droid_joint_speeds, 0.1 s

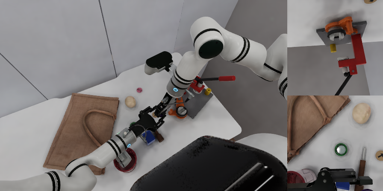R joints 54 83 -110 -101 77 97 48, 304 -114 216, 3 23 -97, 26 -94 -21, 31. L joints -55 -90 2 -82 -75 -39 14, 306 -101 204, 26 -94 -22, 96 25 9, 42. Camera 103 65 776, 45 -23 -86, -46 -89 0

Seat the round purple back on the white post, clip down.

[0.00, 0.00, 0.00, 0.00, 0.01, 0.01, 0.00, 0.59, 0.01, -0.01, 0.01, 0.04, 0.02, -0.04, -0.03, 0.60]
